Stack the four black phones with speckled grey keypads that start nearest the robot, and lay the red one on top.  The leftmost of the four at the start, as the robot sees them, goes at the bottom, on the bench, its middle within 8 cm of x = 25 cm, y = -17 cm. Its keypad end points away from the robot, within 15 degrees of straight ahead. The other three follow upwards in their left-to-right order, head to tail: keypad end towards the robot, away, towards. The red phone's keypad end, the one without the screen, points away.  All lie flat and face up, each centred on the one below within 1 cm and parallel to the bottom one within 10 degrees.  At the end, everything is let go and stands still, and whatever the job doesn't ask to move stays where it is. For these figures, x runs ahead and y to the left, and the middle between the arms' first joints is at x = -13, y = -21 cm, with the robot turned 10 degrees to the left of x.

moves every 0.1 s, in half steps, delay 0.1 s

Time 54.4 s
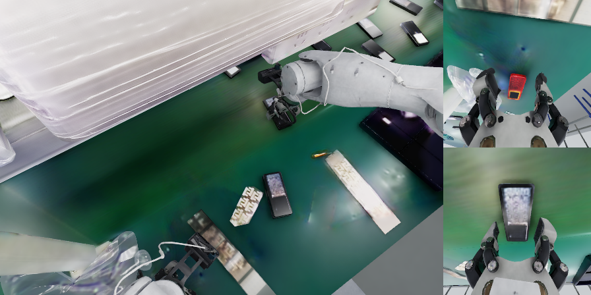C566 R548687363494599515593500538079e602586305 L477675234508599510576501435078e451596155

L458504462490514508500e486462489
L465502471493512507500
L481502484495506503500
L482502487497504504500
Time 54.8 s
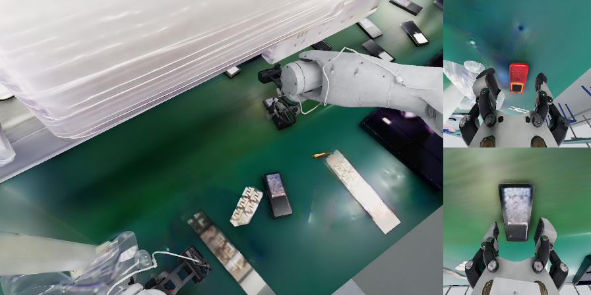C566 R548687363494599515593500538079e602586305 L470676228505600504569500428078e449591153

L483502483497506504500
L483502483497504504500
L486502485498504502500
L488502486496504501500
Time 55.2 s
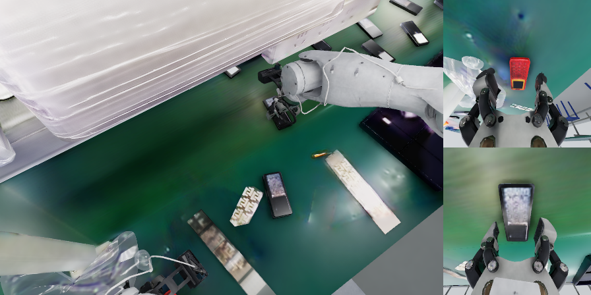C566 R548687363494599515593500538079e602586305 L467676226503600503567500425078e449589152

L488502488
L490502488498502502500e494484501
L490502490497504504500e494482501
L487500492
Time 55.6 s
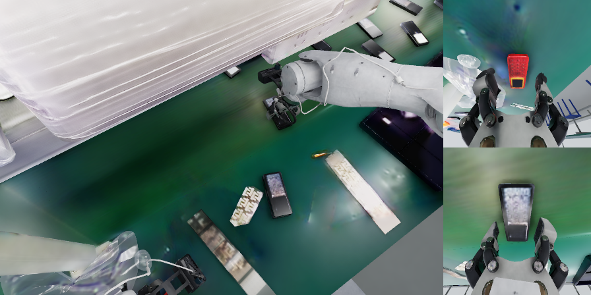C566 R548687363494599515593500538079e602586305 L466677223503600500565499424078e449587152

L491498494
L494498497
hold
hold
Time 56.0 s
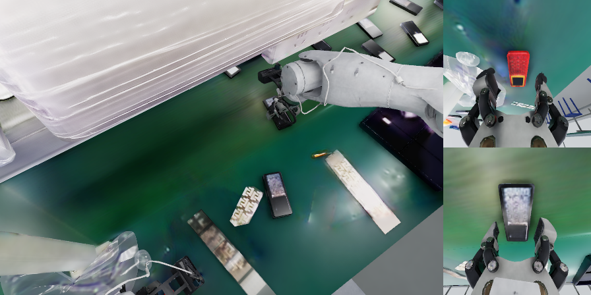C566 R548687363494599515593500538079e602586305 L465677223502600500565499424078e448586152

hold
R500500500500500500460
R500500500500500500460
R500500500500500500460
R500502500500500500460
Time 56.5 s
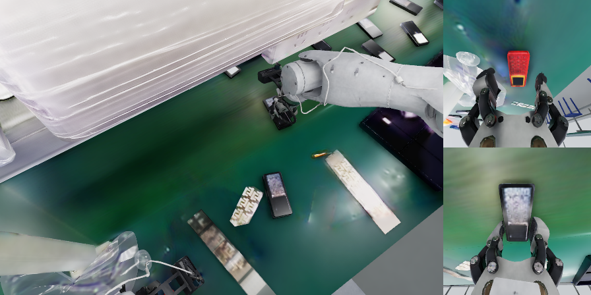C566 R548687363494599515593500538054e602586305 L465677223502600500565499424078e448586152

R500502500500500500460
R500500500500500500460
R500478500
R500454500
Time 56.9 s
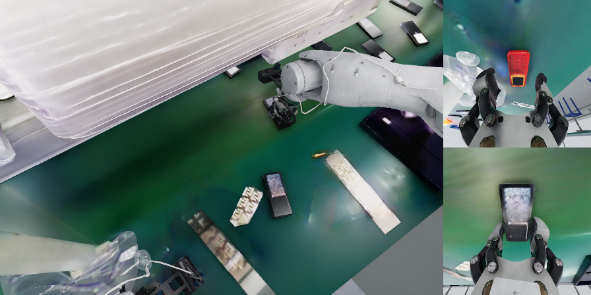C566 R548686362494599514593500538054e603584306 L465677223502600500565499424078e448586152

R493432495500490500490
R488428488500478500490
R484444479500468502490
R482460474502462500490
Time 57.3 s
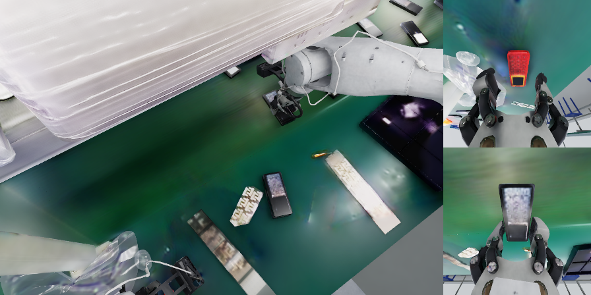C566 R547674361492599514588500547054e607577308 L465677223502600500565499424078e448586152

R483474468500462500490
R482480468500462500490e516490503
R485486471500462500490e514496503
R480490468498462502490
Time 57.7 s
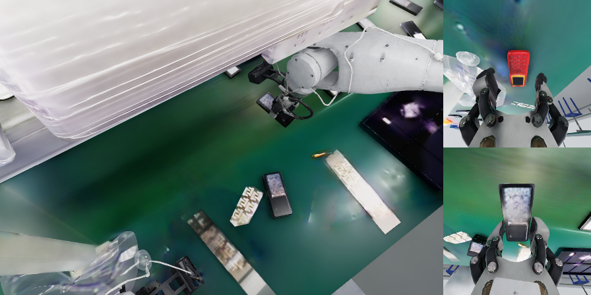C566 R543669354488599511569500573054e610572308 L465677223502600500565499424078e448586152

R482492468500462500490
R483492470502462500490
R483496468500462500490
R483498470500462498490
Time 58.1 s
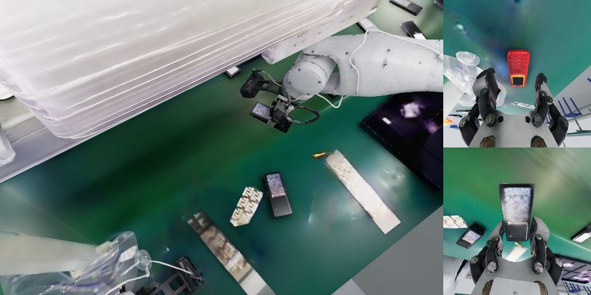C566 R539668347485599507545501589054e610571308 L465677223502600500565499424078e448586152

R481498470500462498490
R480498468500462500490e498504500
R481498470500462500490e500508500
R480500466498462500490
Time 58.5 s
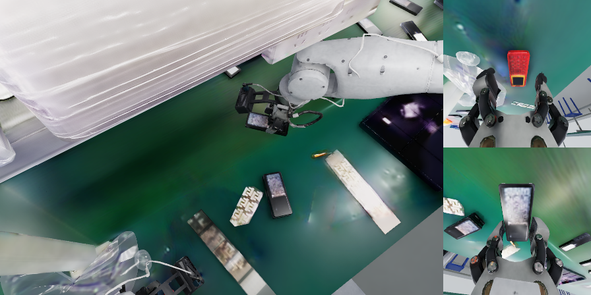C566 R535667341484599503518500598054e609570308 L465677223502600500565499424078e448586152

R482502466500462500490
R480502466500462500490
R482500468500462500490
R479498470500462500490
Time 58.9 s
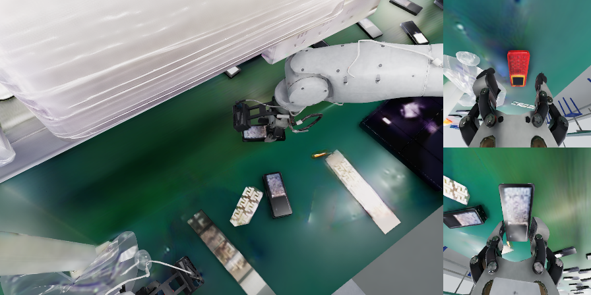C566 R532668334484599498490501600054e607571308 L465677223502600500565499424078e448586152

R482498468500462500490
R480498468500462500490
R481500470500462500490e488510498
R479500470500460500490e486512497
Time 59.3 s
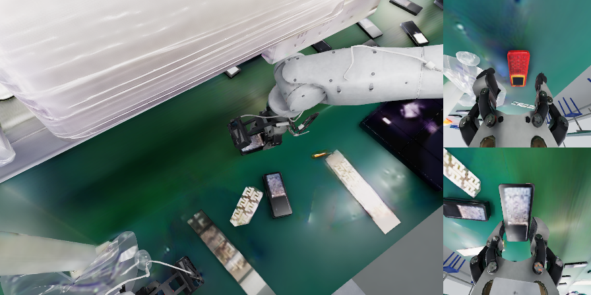C566 R529668329485599494466501594054e604570308 L465677223502600500565499424078e448586152

R480502466500462500490
R478500465500462500490
R480500466500462500490
R480500468500462500490
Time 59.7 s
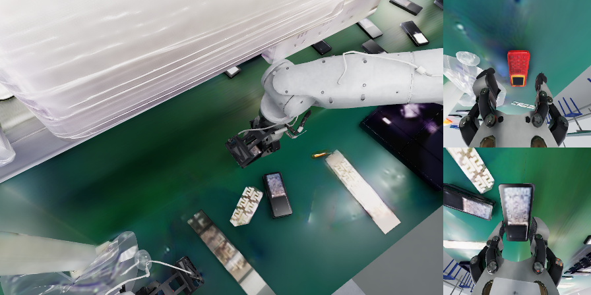C566 R525667322488599490441500580054e601572307 L465677223502600500565499424078e448586152

R480502466500462500490
R481502470500466500490
R488500479498478500490
R489500484500482500490
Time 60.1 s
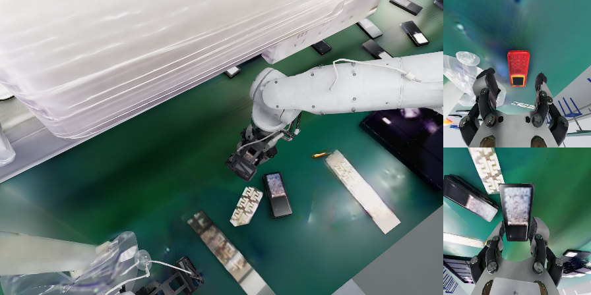C566 R522668317491599488422501563054e597572306 L465677223502600500565499424078e448586152

R489500484500480500490
R490502480498482500490e479488494
R490502486500486500490e477476494
R495498495502486498490
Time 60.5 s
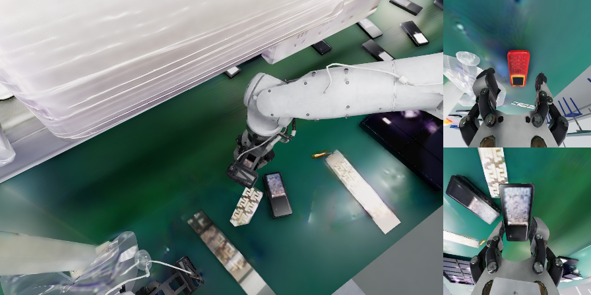C566 R520668312493599485414501551053e594571305 L465677223502600500565499424078e448586152

R495498495502486500490
R495498493502486500490
R497500493502490498490e477476490
R498498498e481482492
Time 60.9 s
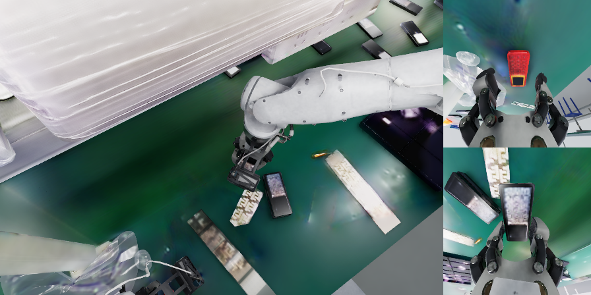C566 R519668311493599485410501544053e591568304 L465677223502600500565499424078e448586152

hold
hold
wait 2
R508500491500492500490
R517500485500484500490
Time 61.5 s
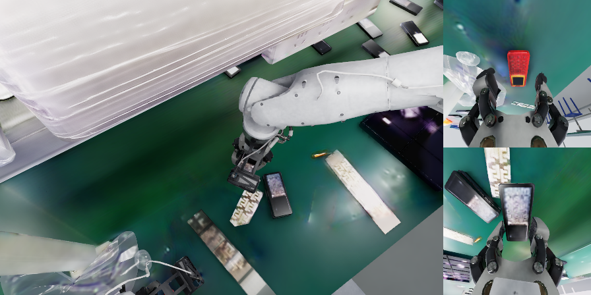C566 R519668311494599486409501542053e589565303 L465677223502600500565499424078e448586152

R529500477498476502490
R535498474498472502490e514468503
R542498469498468500490e510458500
R547498474502462498490
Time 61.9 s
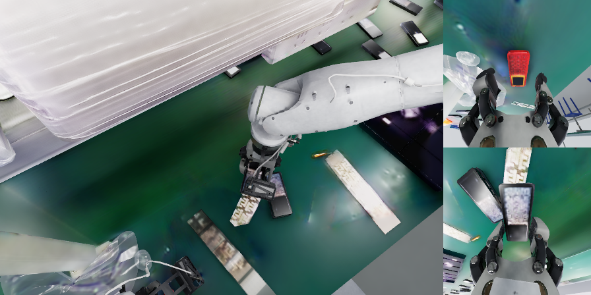C566 R525668306496599484403500525053e593563304 L465677223502600500565499424078e448586152

R547502468500462500490
R547504466500462500490
R543510467500466500490e498466491
R535516474498474500490e486464487
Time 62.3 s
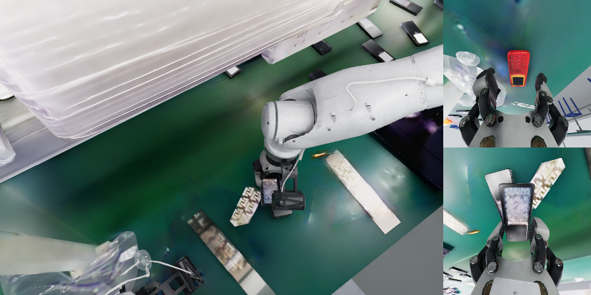C566 R535669298500599483400499495053e595557304 L465677223502600500565499424078e448586152

R531514485500478498490
R520518493500488500490
R509520496500494500490
R507520497e476494489
